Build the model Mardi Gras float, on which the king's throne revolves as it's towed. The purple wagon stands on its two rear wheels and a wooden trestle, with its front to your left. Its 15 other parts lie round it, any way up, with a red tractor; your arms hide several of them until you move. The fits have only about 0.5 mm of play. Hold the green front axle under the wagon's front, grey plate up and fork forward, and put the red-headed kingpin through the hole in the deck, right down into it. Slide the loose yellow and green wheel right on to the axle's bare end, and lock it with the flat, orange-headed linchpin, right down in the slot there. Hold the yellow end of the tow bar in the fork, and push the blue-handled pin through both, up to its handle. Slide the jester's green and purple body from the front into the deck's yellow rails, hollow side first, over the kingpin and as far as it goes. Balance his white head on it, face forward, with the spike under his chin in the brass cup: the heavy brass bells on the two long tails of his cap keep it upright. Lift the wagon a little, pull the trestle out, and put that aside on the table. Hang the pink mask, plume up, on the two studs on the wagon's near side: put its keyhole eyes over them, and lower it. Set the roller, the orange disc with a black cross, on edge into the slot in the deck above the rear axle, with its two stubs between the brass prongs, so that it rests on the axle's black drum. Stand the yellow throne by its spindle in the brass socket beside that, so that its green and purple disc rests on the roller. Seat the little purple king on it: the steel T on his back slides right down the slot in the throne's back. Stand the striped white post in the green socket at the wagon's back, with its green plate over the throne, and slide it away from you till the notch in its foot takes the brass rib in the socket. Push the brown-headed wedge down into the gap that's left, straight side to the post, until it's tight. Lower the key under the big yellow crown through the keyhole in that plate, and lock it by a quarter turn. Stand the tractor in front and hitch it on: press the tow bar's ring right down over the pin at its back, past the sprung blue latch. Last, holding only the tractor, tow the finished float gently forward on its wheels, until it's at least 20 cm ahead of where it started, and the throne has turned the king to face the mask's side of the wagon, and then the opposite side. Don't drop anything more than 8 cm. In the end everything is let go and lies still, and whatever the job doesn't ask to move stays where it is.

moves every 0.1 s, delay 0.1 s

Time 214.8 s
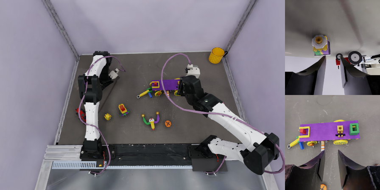C560 R547686369495549587599511500026 L418726389481595474565492425027

R549544454468494485500 L480499516509497506500
R543544455470494487500 L486499514508498504500
R539544456470494489500 L494499511506500503500
R534545457471494490500 L501498508504501501500
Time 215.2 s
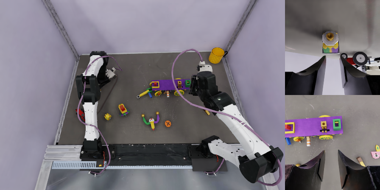C560 R562684366498556583600507497026 L412726391477595478568499427027

R530545458472494492500 L503498504
R526545459472495493500 L503497502
R524545459473495495500 L502497501
R521544460474495496500 L502497500
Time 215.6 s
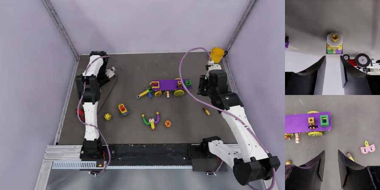C560 R571683365501561580600504496026 L412726393476595480568501427027

R518545461474495497500 L502497500
R514545461474495498500 L502498499
R511544462475495499500 L502497499
R510545464475497500500 L502498499
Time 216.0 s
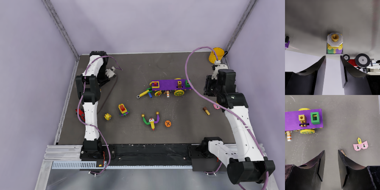C560 R579684363503564577600503494026 L412726393476595480568502427027

R510546465476499500500 L502498499
R504546466476498500500 L502498499
R498545466477497500500 L502498499
R494545467477496501500 L502498499
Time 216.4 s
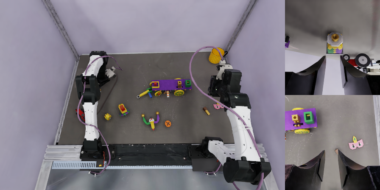C560 R584684362505565576600502492026 L412726393476595480568502427027

R493545467477496501500
R494545467476497501500
R494545467476497501500
R495544468477498501500
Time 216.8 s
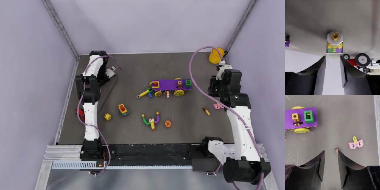C560 R584685362504566575600502493026 L412725393476595481568502426027

R495538470480498501500
R496530473484499501500
R497518479489499501500
R498510485492499501500
